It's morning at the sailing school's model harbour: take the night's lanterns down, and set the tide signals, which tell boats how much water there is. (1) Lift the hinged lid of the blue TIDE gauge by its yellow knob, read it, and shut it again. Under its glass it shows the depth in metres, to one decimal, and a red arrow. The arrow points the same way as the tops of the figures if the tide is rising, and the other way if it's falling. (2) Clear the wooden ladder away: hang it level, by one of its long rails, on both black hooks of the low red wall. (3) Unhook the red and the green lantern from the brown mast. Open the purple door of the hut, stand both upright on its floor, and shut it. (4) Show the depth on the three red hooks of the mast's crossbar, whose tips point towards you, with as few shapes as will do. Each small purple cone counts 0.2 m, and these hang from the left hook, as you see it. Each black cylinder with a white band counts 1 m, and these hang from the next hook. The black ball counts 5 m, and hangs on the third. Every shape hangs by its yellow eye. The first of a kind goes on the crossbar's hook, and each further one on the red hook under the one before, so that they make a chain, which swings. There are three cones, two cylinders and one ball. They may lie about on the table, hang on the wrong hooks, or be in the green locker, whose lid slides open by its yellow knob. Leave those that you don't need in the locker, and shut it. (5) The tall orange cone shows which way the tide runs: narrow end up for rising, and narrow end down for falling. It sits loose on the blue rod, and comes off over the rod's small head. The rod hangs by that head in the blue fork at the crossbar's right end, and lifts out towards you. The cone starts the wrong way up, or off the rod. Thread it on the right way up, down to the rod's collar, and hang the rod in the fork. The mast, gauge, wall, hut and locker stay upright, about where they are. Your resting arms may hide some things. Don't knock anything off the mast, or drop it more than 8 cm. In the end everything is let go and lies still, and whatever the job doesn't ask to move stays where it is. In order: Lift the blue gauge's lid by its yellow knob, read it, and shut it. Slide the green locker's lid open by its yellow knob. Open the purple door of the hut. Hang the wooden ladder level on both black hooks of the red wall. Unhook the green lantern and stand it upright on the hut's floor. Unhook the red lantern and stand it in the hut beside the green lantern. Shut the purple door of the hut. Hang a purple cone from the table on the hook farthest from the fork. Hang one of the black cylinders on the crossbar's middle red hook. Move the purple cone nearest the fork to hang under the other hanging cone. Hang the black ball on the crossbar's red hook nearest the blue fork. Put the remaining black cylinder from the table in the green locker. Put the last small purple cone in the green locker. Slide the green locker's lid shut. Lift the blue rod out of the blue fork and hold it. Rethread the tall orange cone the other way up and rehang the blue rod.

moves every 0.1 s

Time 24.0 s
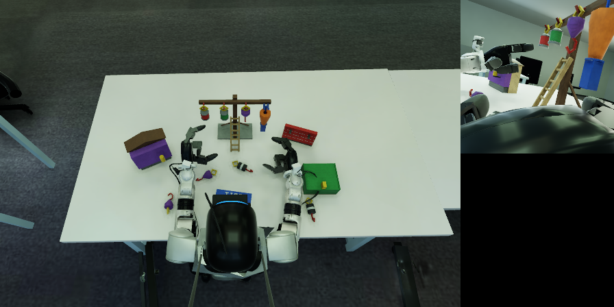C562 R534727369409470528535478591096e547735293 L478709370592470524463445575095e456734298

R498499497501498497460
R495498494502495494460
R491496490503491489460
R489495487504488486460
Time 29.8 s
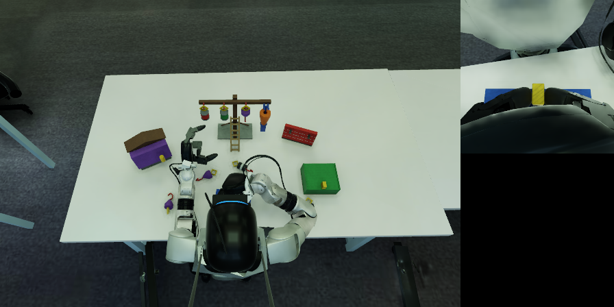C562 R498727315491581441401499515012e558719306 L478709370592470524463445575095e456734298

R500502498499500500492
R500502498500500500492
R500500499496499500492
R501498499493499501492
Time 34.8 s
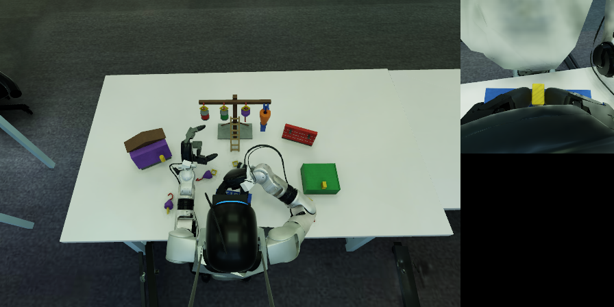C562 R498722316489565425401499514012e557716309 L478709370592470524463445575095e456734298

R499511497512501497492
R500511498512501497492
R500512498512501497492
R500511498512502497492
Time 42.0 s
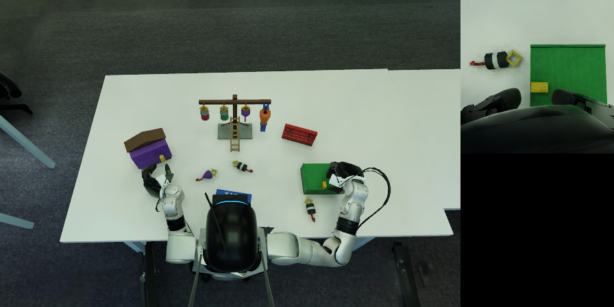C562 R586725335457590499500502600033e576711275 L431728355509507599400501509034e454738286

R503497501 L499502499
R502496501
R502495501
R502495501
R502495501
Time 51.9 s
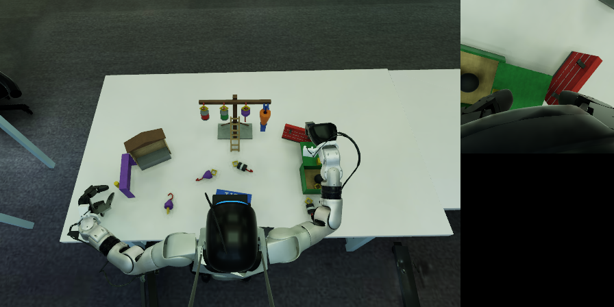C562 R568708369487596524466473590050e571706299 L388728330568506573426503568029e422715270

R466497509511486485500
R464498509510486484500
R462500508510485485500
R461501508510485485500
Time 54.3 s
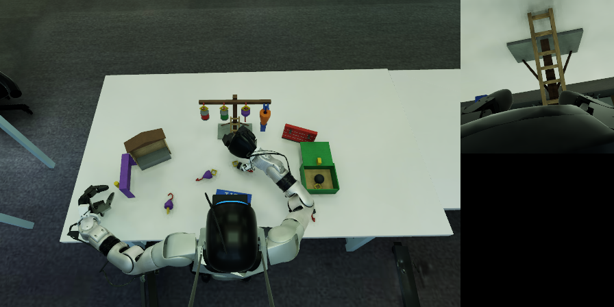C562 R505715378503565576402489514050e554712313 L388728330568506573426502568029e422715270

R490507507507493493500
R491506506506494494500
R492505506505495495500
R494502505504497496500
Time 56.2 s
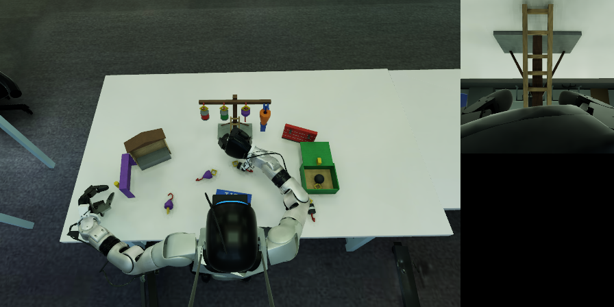C562 R501719382501555583400500500050e550711316 L388728330568506573426502568029e422715270

R499510515499500501507
R501513518499500500506
R504514517500501499505
R504511512500501499505
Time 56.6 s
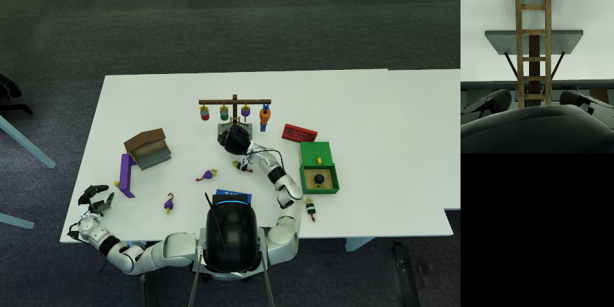C562 R500722387500556583400499500052e546710318 L388728330568506573426502568029e422715270

R503508509500501499505
R502505505500500499471e498493503
R500503502500500499470e500494502
R500503500499500500479
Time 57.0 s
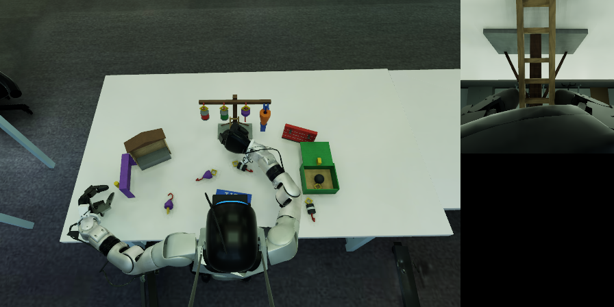C562 R501723389500554584400500500037e544709319 L388728330568506573426502568029e422715270

R501504499498500500491
R501504499498500500491
R501503499499500500491
R501500497
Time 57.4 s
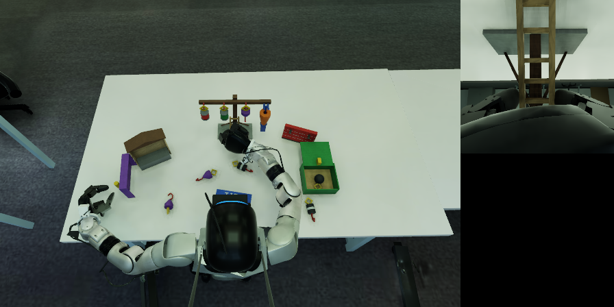C562 R501723389500555584400500501037e545709319 L388728330568506573426502568029e422715270

R501496494
R500494489
R499493488
R497493488
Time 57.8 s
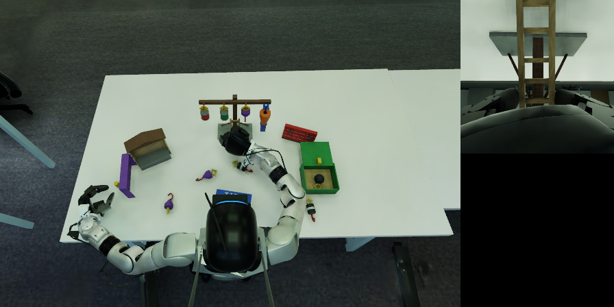C562 R501722386501556583400501500037e548709318 L388728330568506573426502568029e422715270

R498494493
R499495494
R501495494
R501494493
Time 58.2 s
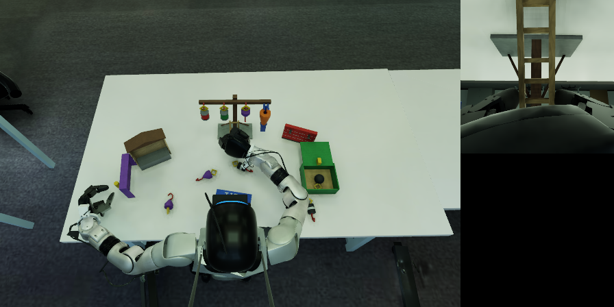C562 R501722384501556583400501500037e550709317 L388728330568506573426502568029e422715270

R500493493
R500494494
R500495496
R501496499
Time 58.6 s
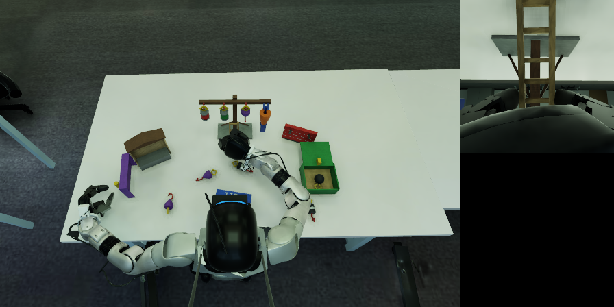C562 R500721381500556583400501500037e551710316 L388728330568506573426502568029e422715270

R502497501
R502497501
R502497501
R502497501
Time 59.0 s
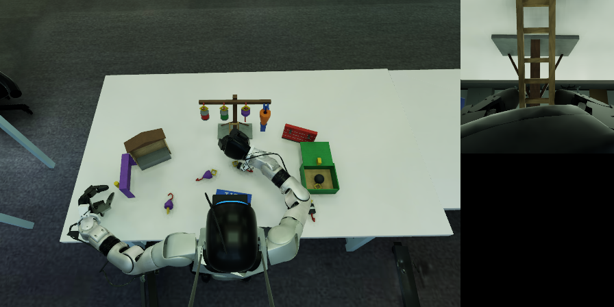C562 R500720381500556583400501500037e551710316 L388728330568506573426502568029e422715270

R502498501
hold
hold
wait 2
R503498498502498498490
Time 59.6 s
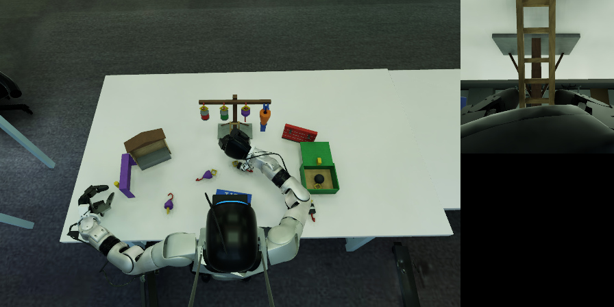C562 R501720381500555583400500500037e552709316 L388728330568506573426502568029e422715270

R506496497504496495490
R510493493506493490490
R512492491507490487490
R516490487506488484490
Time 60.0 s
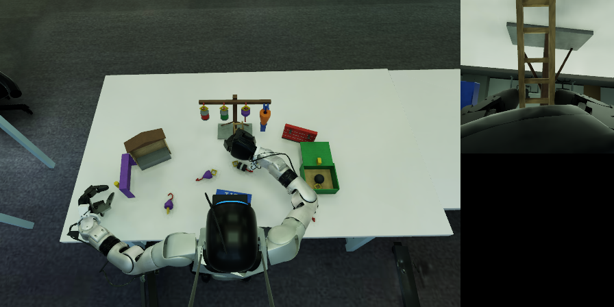C562 R506717380499549587401510494037e557706314 L388728330568506573426502568029e422715270

R518489486505488482490
R520489485503489480490
R521490485502490479490
R522493486500492478490e515469490
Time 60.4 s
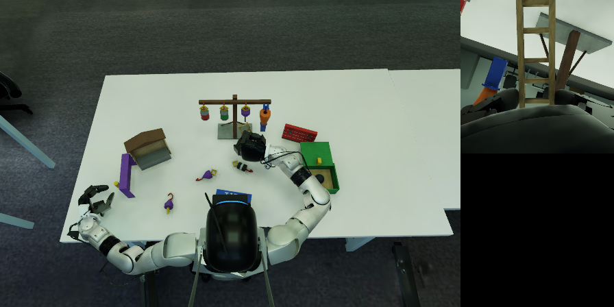C562 R513712376499544590406530484037e563699311 L388728330568506573426502568029e422715270

R523495487499494478490e512470490
R522499489498496478490
R523503490497497478490
R523503494498499477490
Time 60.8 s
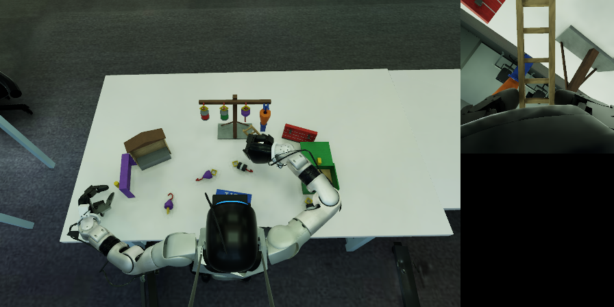C562 R522709371505543590420556478037e567688308 L388728330568506573426502568029e422715270

R525503496498500477490
R524505498499502476490
R525507500500503476490
R525509502500504476490e497483499
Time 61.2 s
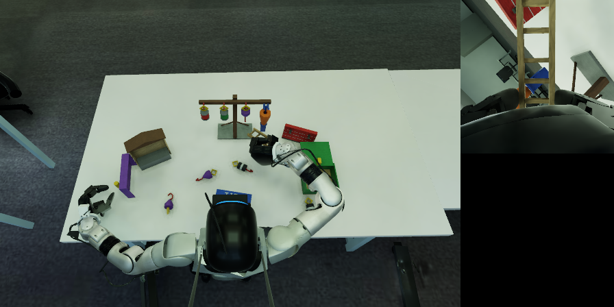C562 R528709370516539591438576478037e567684307 L388728330568506573426502568029e422715270

R526510504501505477490e496483500
R527514506501506477490
R528519507501507477490
R529518510503507477490
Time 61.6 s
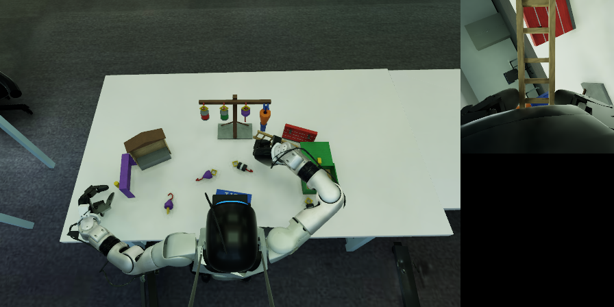C562 R535713372529531591459589482037e565679308 L388728330568506573426502568029e422715270

R531519512504508477490
R535524515505509477490
R537525516505509478490
R529516512504507485490
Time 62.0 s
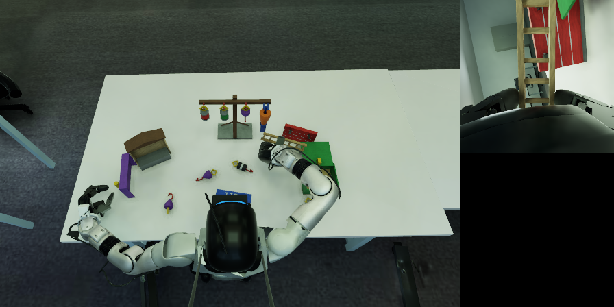C562 R543721376541519589480597489037e561676311 L388728330568506573426502568029e422715270

R527511511505505488490
R526510511506505489490
R526511511506505488490
R524508510505504490490
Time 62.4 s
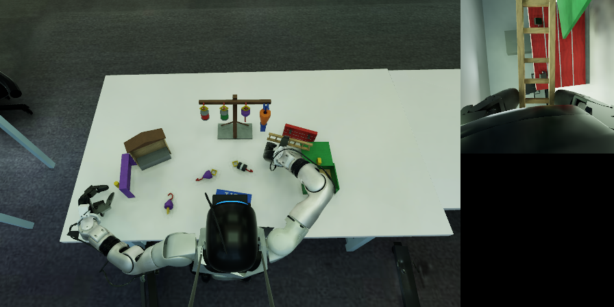C562 R549725379546510588489599495037e558677313 L388728330568506573426502568029e422715270

R519505507503503492490
R517503506503503493490
R516503505503503494490e492498505
R515503505503503494490e491498505
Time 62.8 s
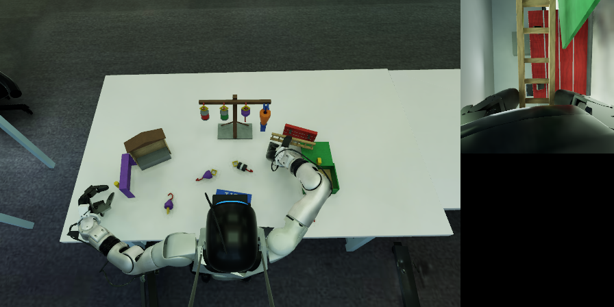C562 R552727380547505588494600497037e557678315 L388728330568506573426502568029e422715270

R515503505503503495490
R518503505503503494490
R516502505503503494490
R515501505502502494490
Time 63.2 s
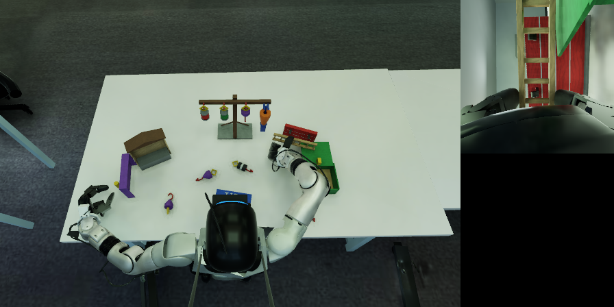C562 R554729381549503587496600499037e556679316 L388728330568506573426502568029e422715270

R512499504502502495490
R510498503502501496490
R509498502501501496490
R508498502501501496490e496498502
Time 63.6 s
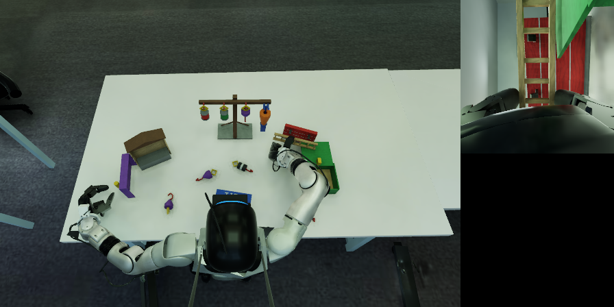C562 R555730381549502587496600499037e556679316 L388728330568506573426502568029e422715270

R509498502501502496490
R509497502501502497490
R508496502501501497490
R504497501
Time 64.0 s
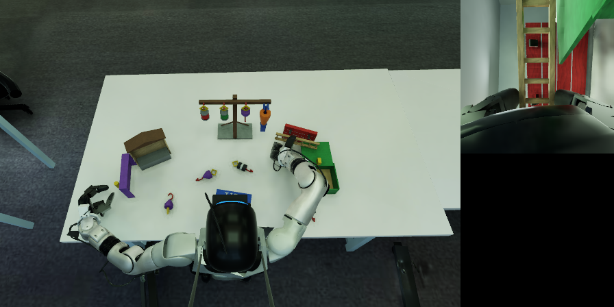C562 R557729382550501587499600500037e555679316 L388728330568506573426502568029e422715270

R503498501
hold
hold
hold
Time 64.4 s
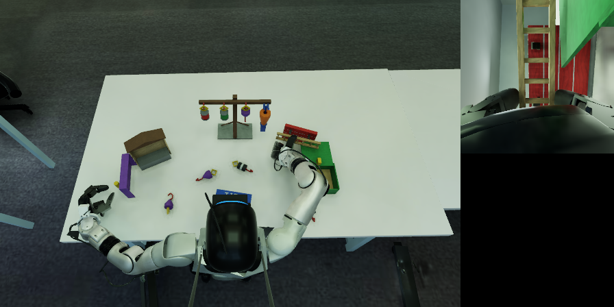C562 R557729382550500587500600500037e555679316 L388728330568506573426502568029e422715270

hold
R500500500501504500490
R502500499501507501490
R503501502501507501490
R503501506501504501490
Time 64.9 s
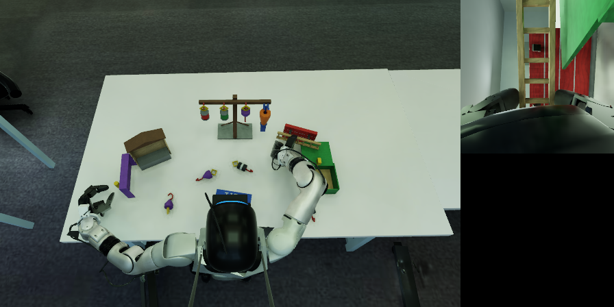C562 R558729383554499584501600501037e554679317 L388728330568506573426502568029e422715270

R503501509
R505502509
R504502510
R504501509
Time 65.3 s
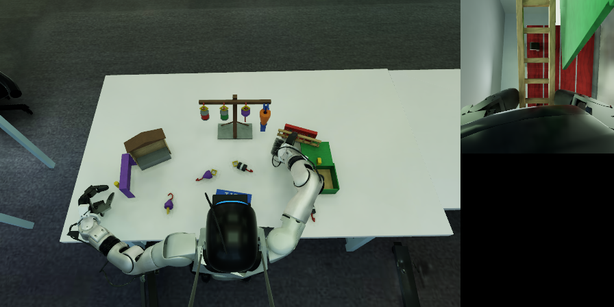C562 R559729386555499584501600501037e552682319 L388728330568506573426502568029e422715270

R504500506
R504501505
R503504506
R502504506
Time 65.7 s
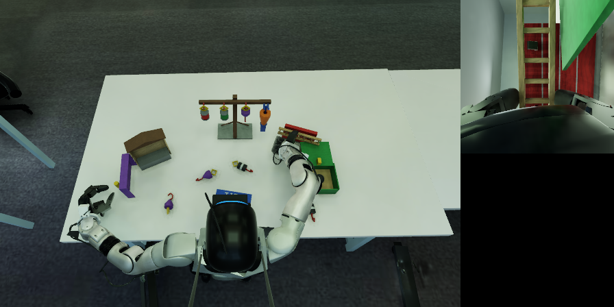C562 R560730388555499583500600501037e551684320 L388728330568506573426502568029e422715270

R503503505
R503504504
R503504503
R502501502
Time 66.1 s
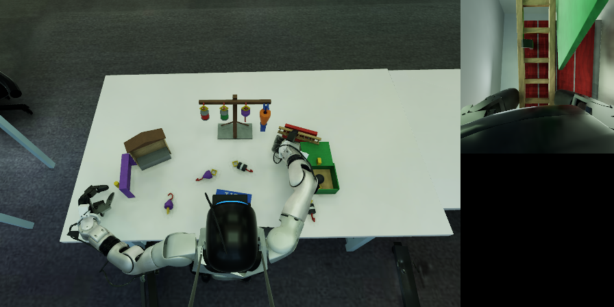C562 R560731390555499583500600502037e550686320 L388728330568506573426502568029e422715270

hold
hold
hold
R501501499500500500516 L503496498502501504517
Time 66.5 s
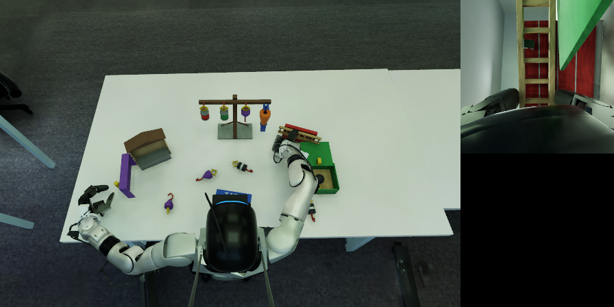C562 R560731390555499583500600502037e550686320 L388728330568506573426502568031e422715270

R501501499499500500516 L505491496504503507517
R499502497499500500509 L509484495507506512514
R498501495500500500507 L511480494509507515510
R494501491500500500506 L515478494510508518507
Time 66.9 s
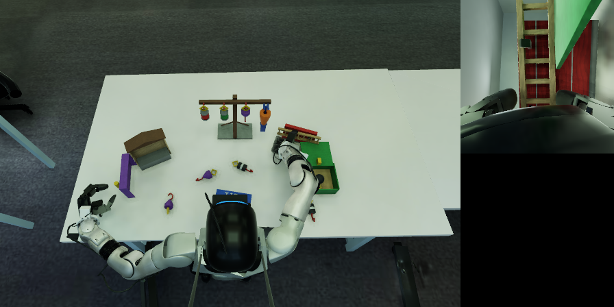C562 R559731389555499584500600501042e551685320 L391724328571511569432488572040e423715266

R492499488500501500505 L516477495510509519506
R489500483500501500505 L518477496510509520506
R487502479500501501505 L519479496510508520505
R491502485499500501505 L520480497510507521505
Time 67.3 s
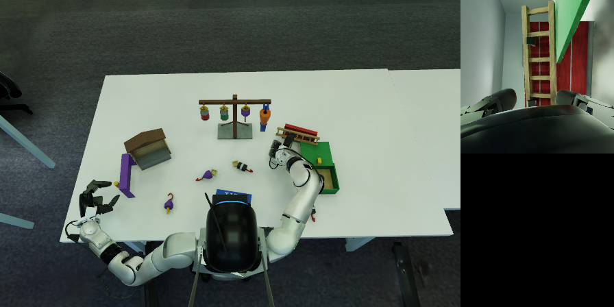C562 R556731383555498584500600502043e552681318 L397717326574522563445465576041e424716262

R495503492 L521480499511507521505
R499501498 L522481501510508522505
L523482501510507521505
L524484502509507521505
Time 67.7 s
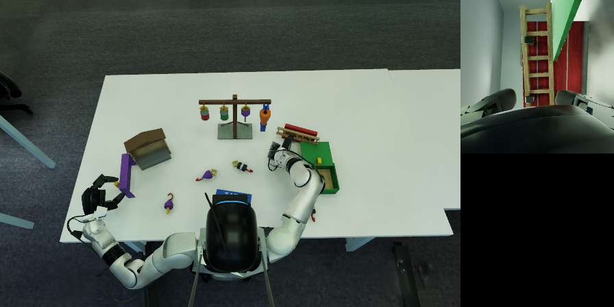C562 R555731382555499584500600501043e553681318 L405711327573535559465445576041e425717260

L525485502509506521500
L526485504509506521500
L527486505509506521500
L528487507509506521500
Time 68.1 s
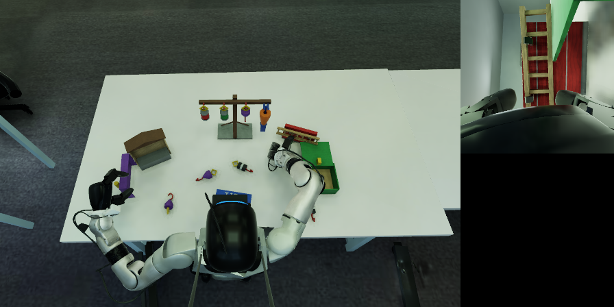C562 R555731382555499584500600501043e553681318 L414706329567547557487432572042e426717260

L529488508509507521500
L531489509509507521500
L531489511509506521500
L532489512509506521500
